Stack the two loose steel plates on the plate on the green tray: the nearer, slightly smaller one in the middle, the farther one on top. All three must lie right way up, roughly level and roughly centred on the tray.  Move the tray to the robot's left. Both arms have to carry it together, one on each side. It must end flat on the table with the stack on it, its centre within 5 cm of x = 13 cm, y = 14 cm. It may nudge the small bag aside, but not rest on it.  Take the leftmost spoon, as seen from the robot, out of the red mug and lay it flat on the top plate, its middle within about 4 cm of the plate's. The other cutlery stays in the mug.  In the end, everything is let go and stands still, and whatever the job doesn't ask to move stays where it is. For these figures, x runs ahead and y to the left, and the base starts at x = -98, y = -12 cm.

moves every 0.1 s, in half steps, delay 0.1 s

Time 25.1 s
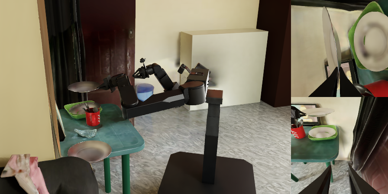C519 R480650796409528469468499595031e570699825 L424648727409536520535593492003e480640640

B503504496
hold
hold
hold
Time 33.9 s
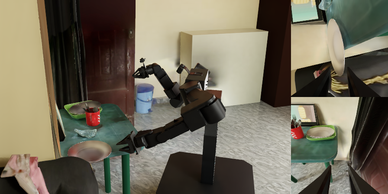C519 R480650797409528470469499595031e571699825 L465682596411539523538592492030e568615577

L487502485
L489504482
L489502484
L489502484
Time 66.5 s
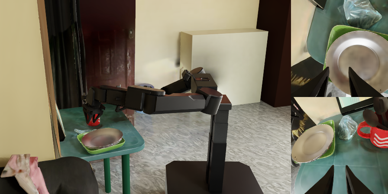C519 R459666676433551446459535584021e508673765 L429660623475597507574514566035e511608585

R506490558501488520500e549530566 L507482578484524503500e484458555
R502492558499488520500 L509482578484524503506
R500486560499488522500 L507486580484526503506
R501488566501490522500 L507492580484526503500
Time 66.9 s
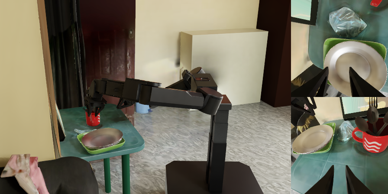C519 R460666686433541438444527578021e517678779 L430657637474597500583522552039e507602595

R500490542500496512500 L504492550490514502500
R500490540500496512500 L506490548490514502500e496468546
R506484538499486520500 L506490556486518503500e495464558
R499494566501490520500 L507484576482524503500
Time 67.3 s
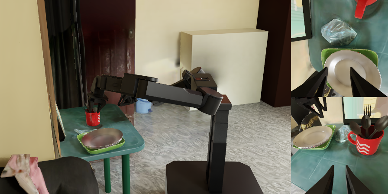C519 R462665694434534433435518573021e525678789 L430657648473596495588527540040e504599604

R490496550502498510500 L502488556490516502500
R488496547500498510500 L500492546492512500506
R496488544499490518500 L500490550488516503506
R489500573503494518500 L499488572486520505500
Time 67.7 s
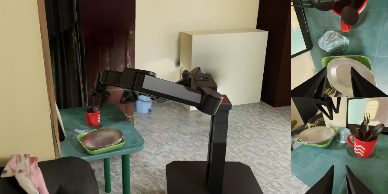C519 R464664702437526427426509567021e533676798 L432655660472596492592529526044e503596615

R484500553502500508500 L504492554490514502500
R483498535500504502500 L498494542492510502500e498488550
R493490516498498506500e510504504 L493498534492512502500e498492548
R491494522498500506500 L494496542490510504500
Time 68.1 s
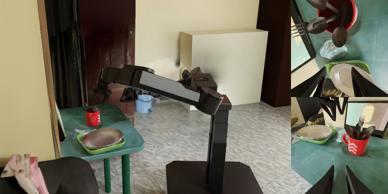C519 R464664710438523425423503564021e540674805 L432655671470595488594531513045e501594625

R487496527498502506500 L500498544492510502500
R487496525 L499500532494508500500
R487494519 L495500512
R489492513 L494502510498502502500
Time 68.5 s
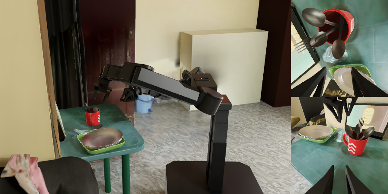C519 R464664712438521424422501563021e542674806 L432654679468594486594533506045e501594633

R490492508 L497506512496504500500
R490494508 L499510518496506500500
R490494508 L501512520
R490494508 L501514514496504498500
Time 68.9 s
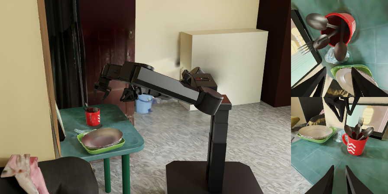C519 R464664712438521424423501563021e542674806 L431654681467593485594534504045e501594636

R492494506 L499514514496504498500
R496496502 L499512512
R498496502 L500510506
L498508500
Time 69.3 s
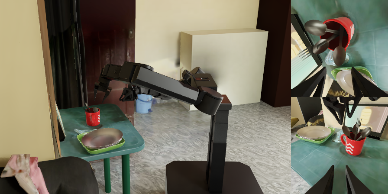C519 R463664713437521425423501564021e542674806 L431655683467593485594534502045e500595638

L498508500
L500508500
L502506502
hold
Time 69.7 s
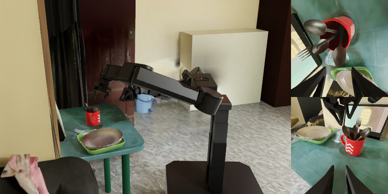C519 R463664713437521425423501564021e542674806 L431656683467593484594534502045e500596638

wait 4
L494514496502502496500
L490528490504504494500
L481542485506502494500
L479542481508502494500
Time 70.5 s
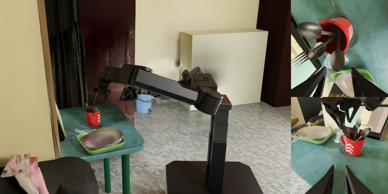C519 R463664713437520425423501564021e542674806 L431661683470594486595531498045e499598639

L479534481506498496500
L481526483
L485518489
L488514491
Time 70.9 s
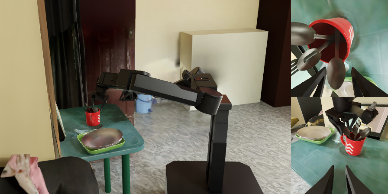C519 R463664713437520425423501564021e542674806 L428668681472595489596528498045e496604639

L492506492500498500467e494514492
L496498494500498500467e496508490
L500496504506498500481
L498494500504498500490
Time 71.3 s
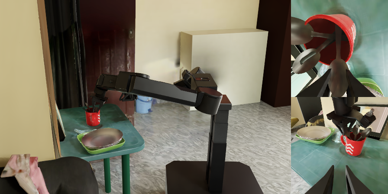C519 R463664713437520425423501564021e542674806 L427671680472595487596528498023e495606639

L500494500502500500490
L500494500502500500490
L502484494
L503474486
L507460476
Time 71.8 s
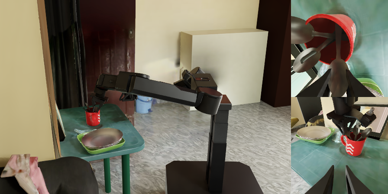C519 R463664713437520425423501564021e542674806 L427670680472595488596528498023e496606638

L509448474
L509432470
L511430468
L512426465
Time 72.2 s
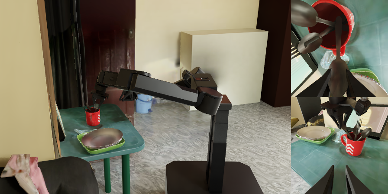C519 R463664713437520425423501564021e542674806 L429662675473595488596527498022e497601633

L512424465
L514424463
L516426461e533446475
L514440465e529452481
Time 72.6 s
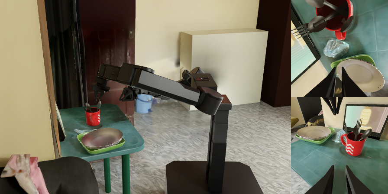C519 R463664713437520425423501564021e542674806 L432650669473596489596527498010e501594627

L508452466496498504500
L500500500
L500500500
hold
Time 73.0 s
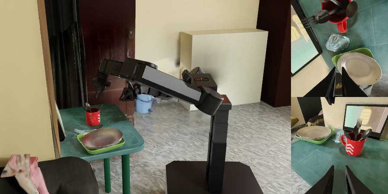C519 R463664713437520425423501564021e542674806 L433643665472595490596528499011e505589624

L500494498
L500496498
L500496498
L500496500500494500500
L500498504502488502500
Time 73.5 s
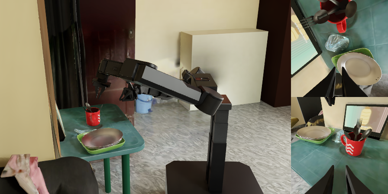C519 R463664713437520425423501564021e542674806 L433643665472595489596528500011e504589624

L503504512504478502505
L507508518504472500505
L507508522504470500506
L507508526504470500500
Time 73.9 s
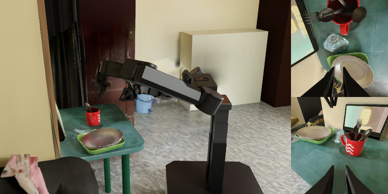C519 R463664713437520425423501564021e542674806 L432645667473596489594528521016e504589625

L509508528504472500506
L509508526504470500500
L509510526504468500505
L509510526504470500500
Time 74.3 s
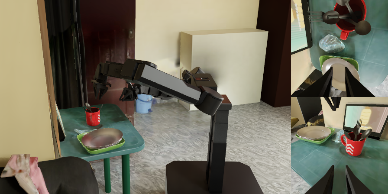C519 R463664713437520425423501564021e542674806 L433647671476596487585527546022e504589628

L509510526504470498505
L507510526504470498500
L505510526504470500506
L505514526506468500500
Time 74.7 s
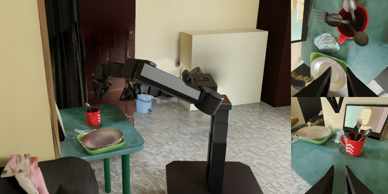C519 R463664713437520425423501564021e542674806 L433647676479597486570525567028e504589632

L505516524506468500505
L507518524504468498500
L507518526504468498505
L503516526506468500500
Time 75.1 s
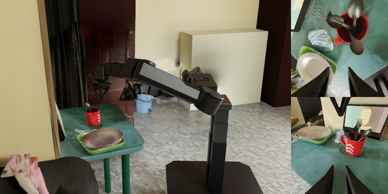C519 R463664713437520425423501564021e542674806 L434650680482598486550521584034e503590637

L501512522506466500506
L499510522506466500500
L499510526506468500505e489522523
L501510524506472500500e489524519
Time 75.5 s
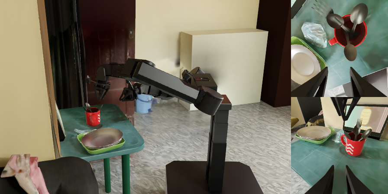C519 R463664713437520425423501564021e542674806 L435652684486598486527517595040e502592643

L501512520508482500500
L499504514506482500500
L501500518506478500500
L501506520506478500500
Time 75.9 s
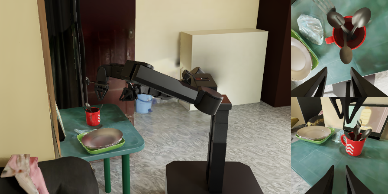C519 R463664713437520425423501564021e542674806 L435654686487598488510513599042e501595646

L501506516504490500500
L501504512502492500505
L498502508504486500505
L500502510502492500500
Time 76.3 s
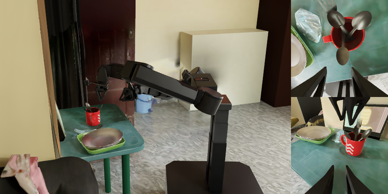C519 R463664713437520425423501564021e542674806 L435655688488599489500511599045e501596649

L500502508
L500500504
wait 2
L500516502502502500500
L498532504
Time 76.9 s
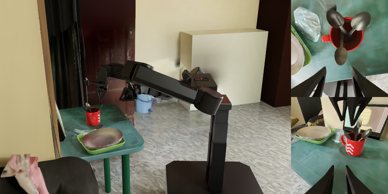C519 R463664713437520425423501564021e542674806 L434655689488599489498511599046e501597650

L502550502502504496500
L502556500
L504546496
L502536492
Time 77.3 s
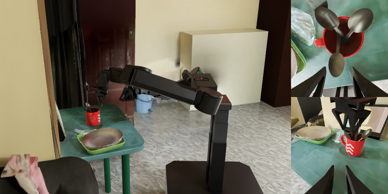C519 R463664713437520425423501564021e542674806 L434664690488599490500510599046e498602650

L500524492
L500520494
L500512496502502498495e493512484
L502504496502500500495e493508484
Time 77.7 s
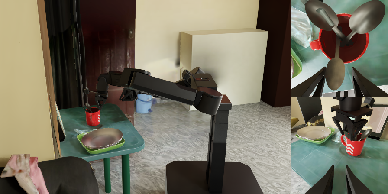C519 R463664713437520425423501564021e542674806 L434669690488599490500510600045e497605649

L502502494502500500491
L502498494500502498491
L502498496500500498491
L500498494500498500491
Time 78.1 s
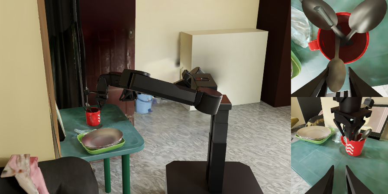C519 R463664713437520425423501564021e542674806 L434670690488599491501509600032e496606648

L498498496500500500491
L500498496500500500491
L500498498500500500491
L500498498500500500495
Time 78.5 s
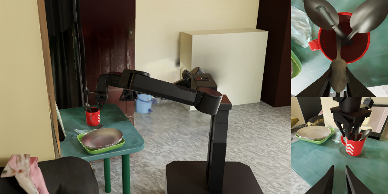C519 R463664713437520425423501564021e542674806 L434669690489599491500509600023e496606648

L500498498500500500495
L508488500500500500495
L514478499500500500505
L522464503
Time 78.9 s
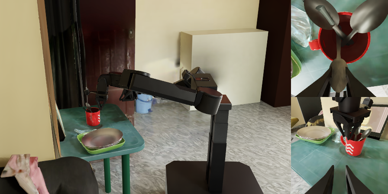C519 R463664713437520425423501564021e542674806 L435669689489599491500509600023e497605647

L526450507
L531436513
L532430511
L532426509
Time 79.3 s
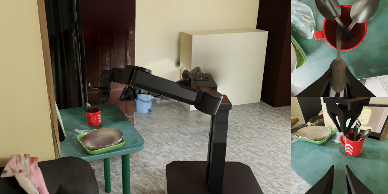C519 R463664713437520425423501564021e542674806 L440661689489599490500510600023e499599645

L534426508
L536428510
L540428510
L534442508
